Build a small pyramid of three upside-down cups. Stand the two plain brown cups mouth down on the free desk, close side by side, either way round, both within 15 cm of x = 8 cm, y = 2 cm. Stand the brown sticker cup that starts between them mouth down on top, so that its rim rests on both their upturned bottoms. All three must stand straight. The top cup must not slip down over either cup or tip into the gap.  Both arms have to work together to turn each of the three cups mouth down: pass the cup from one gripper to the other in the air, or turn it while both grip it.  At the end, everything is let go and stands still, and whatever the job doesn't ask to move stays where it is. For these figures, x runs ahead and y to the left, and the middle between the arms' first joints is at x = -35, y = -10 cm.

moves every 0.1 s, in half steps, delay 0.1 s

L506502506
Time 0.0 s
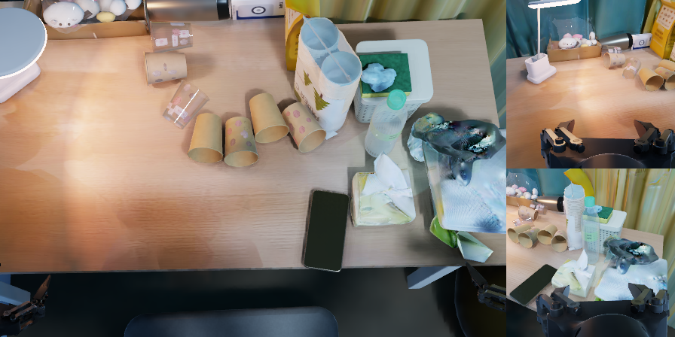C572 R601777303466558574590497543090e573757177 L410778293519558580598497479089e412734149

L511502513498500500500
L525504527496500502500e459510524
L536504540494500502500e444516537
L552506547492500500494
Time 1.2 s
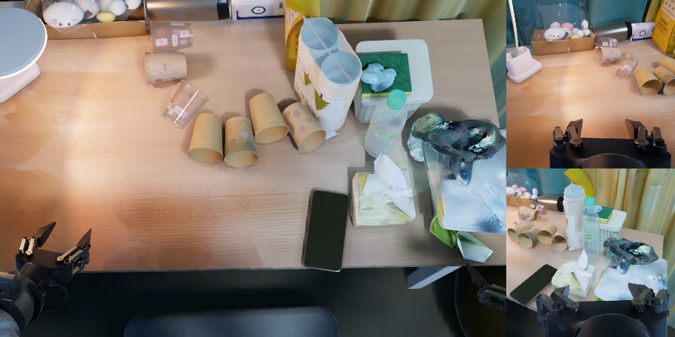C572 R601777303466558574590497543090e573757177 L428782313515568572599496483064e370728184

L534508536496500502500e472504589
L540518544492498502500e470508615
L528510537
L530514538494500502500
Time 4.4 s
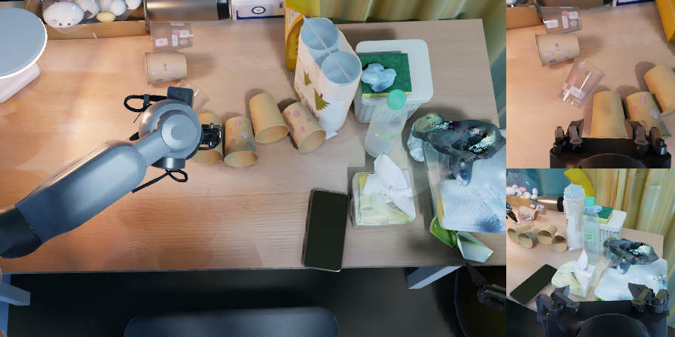C572 R601777303466558574590497543090e573757177 L477810366504592538600499493062e402731285

L504506508490498503500e519466529
L506504508490498503500e518456533
L501500514492498504500
L501502510492498502500
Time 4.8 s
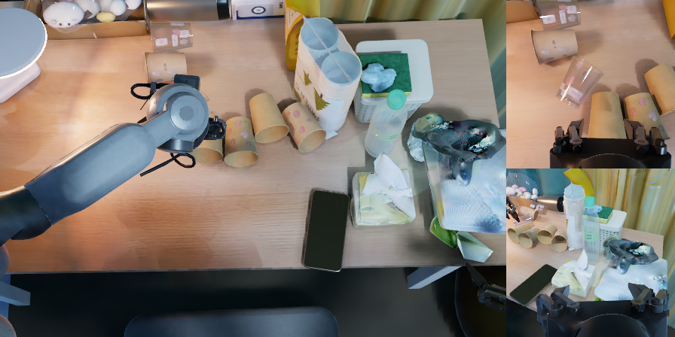C572 R601777303466558574590497543090e573757177 L479811368502595531600500494062e406725291

L501504510494498502500e519466523
L503502510496498502500e517458527
L499500514
L500502508
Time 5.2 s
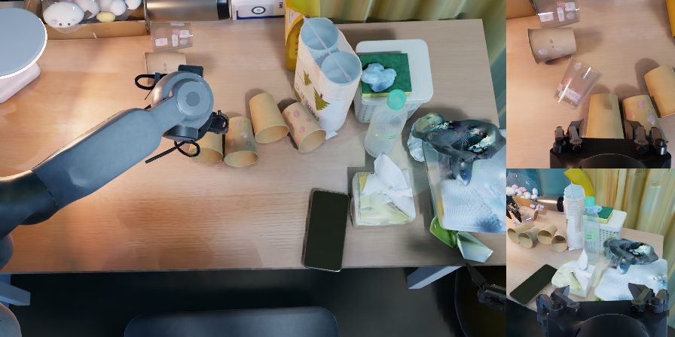C572 R601777303466558574590497543090e573757177 L480811369501596527600501495062e409720294

Le506490506
Le504490506
hold
hold
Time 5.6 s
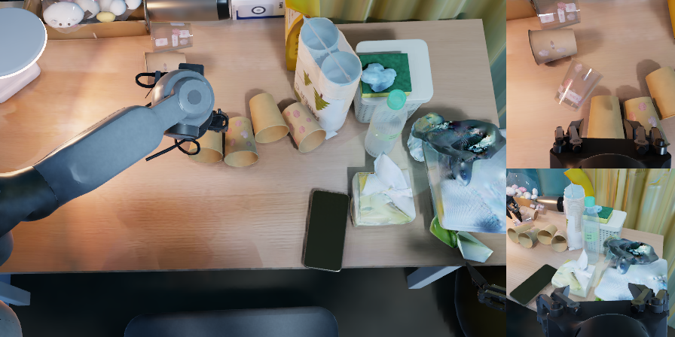C572 R601777303466558574590497543090e573757177 L479811370500596527600501495062e410718295

hold
R496498502 L504508504
R492498504498500502500 L504516508
R486496505496498504500e531470478 L502526508e519484513
R484496505494498504500e543460472 L500530508e519480515
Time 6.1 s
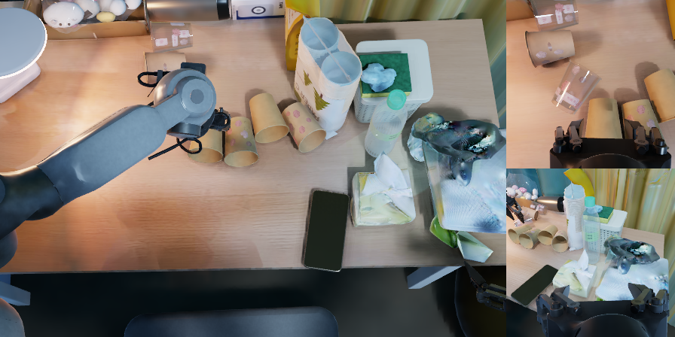C572 R600776304466558574590499543090e574756176 L481813371501596527600500496062e411718296

R484502499492496502500 L493526512
R482498503494496502500 L495528512
R488496503e531468482 L498520506
R482494505496498504500e537460478 L498522502e517484511
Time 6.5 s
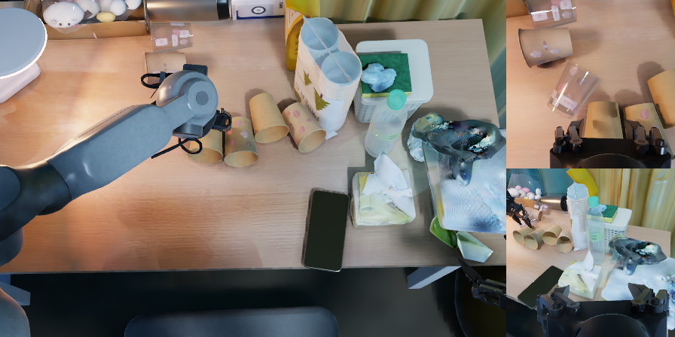C572 R598776305464560571590503543090e580751174 L481818373501596527600501496062e415717298

R476502503492498504500 L498524506e519482513
R470498508492496504500 L494526510
R472494509494496504500e536472498 L494526510
R471492511496498504500e538466496 L496524506
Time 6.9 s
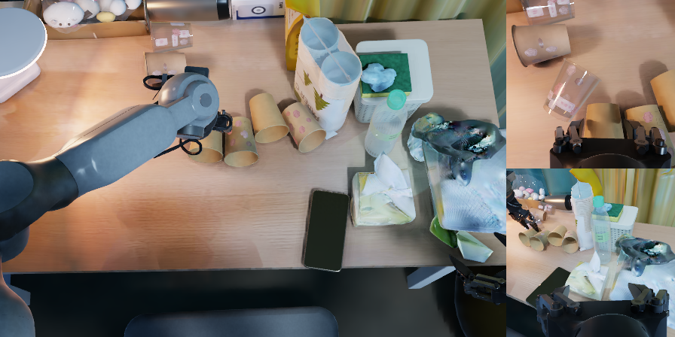C572 R592774306461561568589508544090e587746172 L481824374501596527600501495062e418715299

R472500505492498504500 L496518502
R468498506492496504500 L498516502e518488507
R469494510494496504500 L500516502e520486509
R476500505494496502500 L496510506
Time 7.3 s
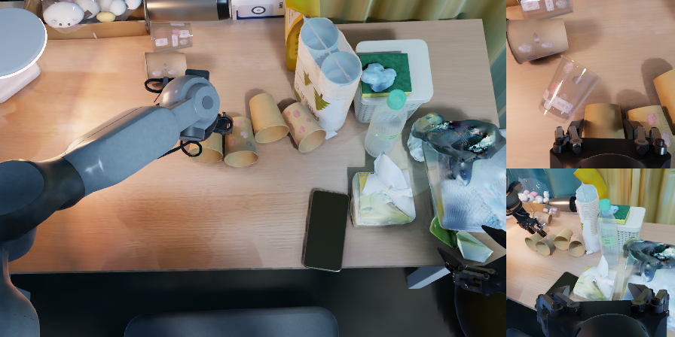C572 R588773308458563566589513544090e593740171 L481827374501596527600500496062e420716299

R476506503492496502500 L496506506500500502494
R472502505492498504500e554434501 L498506502500500502494
R468504504492496504500 L498508500498500500488
R468504504492494504500 L498508498498500500488
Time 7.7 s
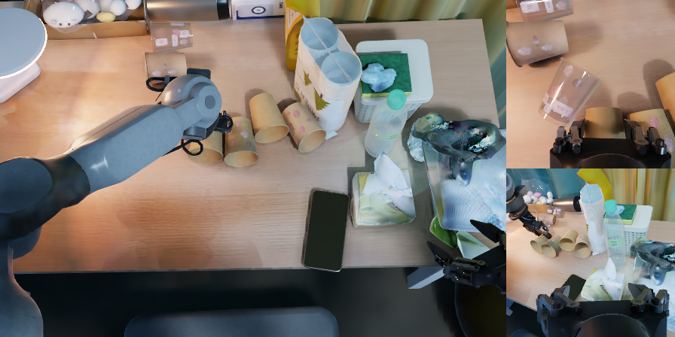C572 R583773310456564563588517544090e603728171 L481828376500596527600501495057e422715300

R474502505494496502500e539452512 L496508498500500500488e508488504
R476504503494496502500e535454514 L496508498500500502494e508486506
R470506504494496504500 L496508496500500502494
R470506506494498504500 L496508496500500502494
